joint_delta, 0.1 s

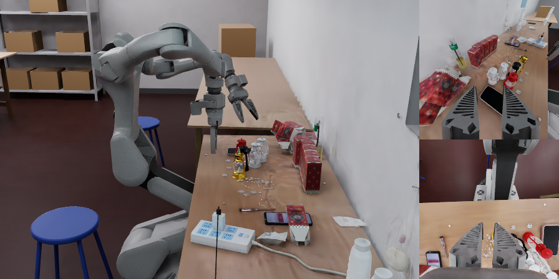R joints 39 -36 -128 -121 8 16 62, 372 -76 143, 0 0 -100, 0 100 0, 33. L joints 89 70 -15 -112 -37 47 -58, 516 275 171, 42 -58 -70, -81 -59 0, 75. Camera 520 -1768 804, -9 93 -34, 100 10 0

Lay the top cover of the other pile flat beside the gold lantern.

R509494500495504504504502 L500500500500500500500501
